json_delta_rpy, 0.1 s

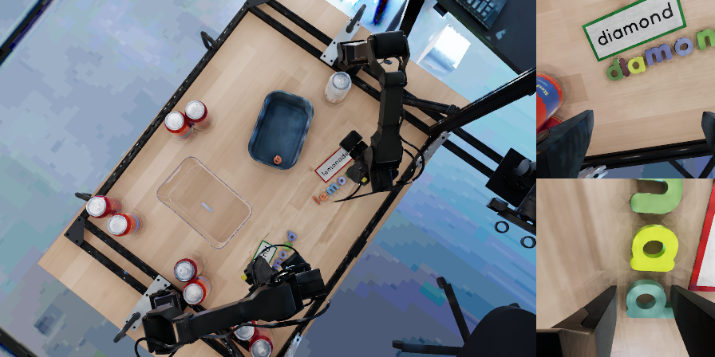R -227 -230 14, 0 -6 -100, 99 -14 1, 31. L -204 214 173, 0 1 -100, -22 -98 -1, 65. Camera -89 99 1218, 6 -9 -99, -81 -59 1

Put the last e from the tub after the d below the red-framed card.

{"right": {"position": {"x": 4.0, "y": 1.9, "z": 6.8}, "rotation": {"roll": 0.4, "pitch": 0.1, "yaw": 0.7}}, "left": {"grip": 0.83}}
